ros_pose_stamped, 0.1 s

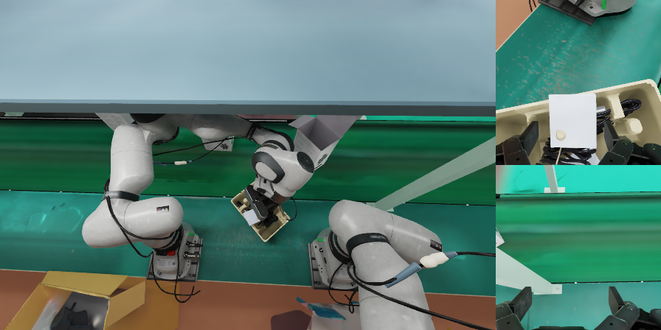R 134 -687 408, 51 -3 -86, -2 -100 2, 89. L 92 0 105, -24 41 -88, 87 50 0, 78. Camera -100 -7 901, 47 5 -88, 5 -100 -4
right_pose: {position: {x: 0.1341, y: -0.6867, z: 0.4079}, orientation: {x: 0.964, y: -0.009, z: 0.266, w: 0.013}}
right_gripper: {position: 0.0892}
left_pose: {position: {x: 0.0922, y: 0.0000, z: 0.1053}, orientation: {x: -0.486, y: -0.839, z: -0.123, w: 0.212}}
left_gripper: {position: 0.0783}

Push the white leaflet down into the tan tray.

left_pose: {position: {x: 0.0910, y: 0.0030, z: 0.0974}, orientation: {x: -0.485, y: -0.840, z: -0.121, w: 0.211}}
left_gripper: {position: 0.0789}
